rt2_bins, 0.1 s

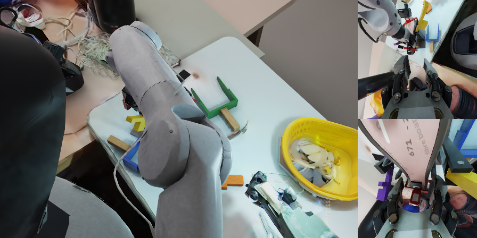R 479 158 147, 19 9 -98, -98 8 -18, 64. L 354 252 290, 38 -66 -64, -90 -10 -43, 34. Camera 16 -229 986, 46 28 -84, 52 -85 0

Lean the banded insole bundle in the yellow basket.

0 127 128 126 128 128 128 126 128 128 128 128 128 128 187
